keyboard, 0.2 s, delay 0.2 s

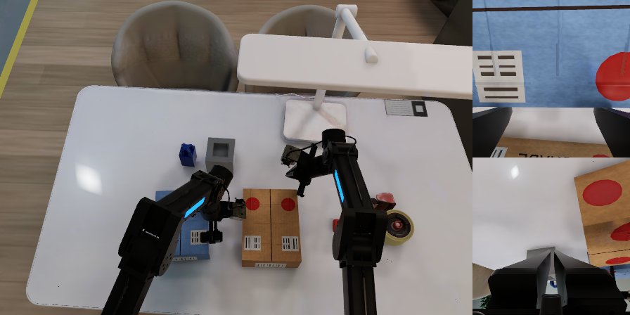R 156 1005 504, -58 79 20, -35 -2 -94, 0. L -78 1048 364, 1 100 -4, -3 4 100, 84. Camera 1104, -1 87 49, 100 1 0

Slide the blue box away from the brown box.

L> a46 e1
